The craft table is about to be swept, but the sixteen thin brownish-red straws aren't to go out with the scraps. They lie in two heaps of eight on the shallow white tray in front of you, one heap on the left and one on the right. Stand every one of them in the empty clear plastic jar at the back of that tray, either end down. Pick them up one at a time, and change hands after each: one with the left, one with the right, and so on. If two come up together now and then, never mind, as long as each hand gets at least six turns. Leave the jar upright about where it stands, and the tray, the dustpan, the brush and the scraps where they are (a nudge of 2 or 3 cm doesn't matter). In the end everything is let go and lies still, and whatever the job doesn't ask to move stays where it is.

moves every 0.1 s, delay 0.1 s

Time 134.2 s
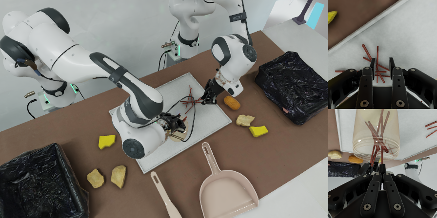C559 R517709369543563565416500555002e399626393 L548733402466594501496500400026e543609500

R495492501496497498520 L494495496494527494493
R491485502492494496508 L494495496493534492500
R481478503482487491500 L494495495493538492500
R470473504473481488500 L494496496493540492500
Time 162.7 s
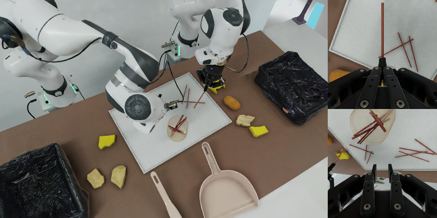C559 R501701373520586548406531484027e391615404 L548706400489599488412496548002e537605521

R479511503483472498500 L490465476503444522499
R479513503484472499500 L488467475505444524499
R479514503485472500500 L487468474507445525499
R479515503486472501500 L485470473509446527499
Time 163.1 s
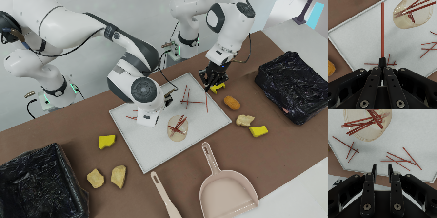C559 R495704374509593536415526454027e389613408 L545697393476595478404474492002e537605521

R479517502487471501500 L484472471511447529499
R479519502488471502500 L482475469513449530499
R479520502489472503500 L481478467515450531499
R479523502490472504500 L479481464517452533499
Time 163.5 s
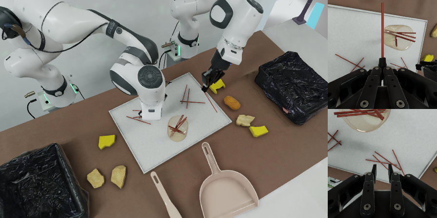C559 R489709375499597524431517429027e388612411 L541688386464588469434452442002e537605520

R480524502490473505500 L477482462518453534499
R480528502492474505500 L474483460519455535499
R481532502493476505500 L472484458520457535499
R482537501494480504500 L469485455521459535499
